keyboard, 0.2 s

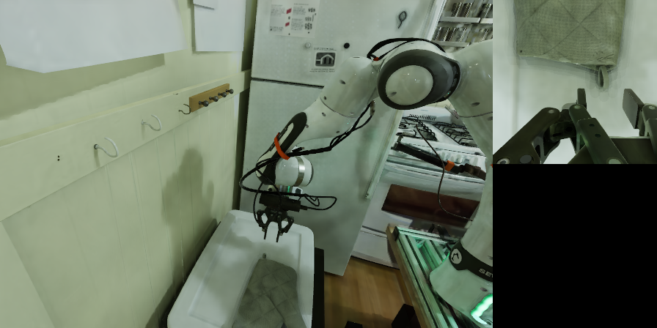R 144 639 663, -8 94 -33, -97 0 25, 42. Camera 871, 4 46 89, 100 -8 0

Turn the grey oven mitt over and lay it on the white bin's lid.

> a1 f6 e1
